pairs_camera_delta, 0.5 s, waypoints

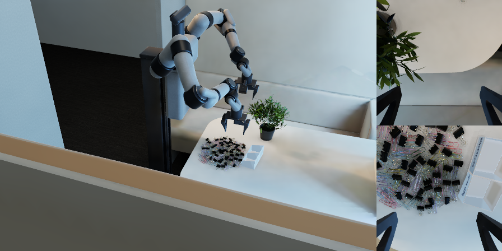R 234 27 1884, 0 83 56, 95 17 -26, 89. L 310 -163 2052, -1 81 59, -95 -19 24, 89. Base. Camera 1248, 0 -83 -56

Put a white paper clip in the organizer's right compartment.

R: position x=-3 y=+4 z=+11 rotation rx=-0.1 ry=+0.1 rz=+1.0 | L: position x=+0 y=+0 z=+0 | base forward=+0 left=+0 turn_left=+0.0
